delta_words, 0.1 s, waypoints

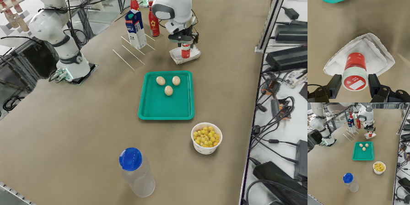R 113 642 964, 11 94 34, -94 -1 33, 53. Camera 728, -9 76 65, 99 12 0

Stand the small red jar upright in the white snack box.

R right 2 down 4 away 2 tipright 1 close 8
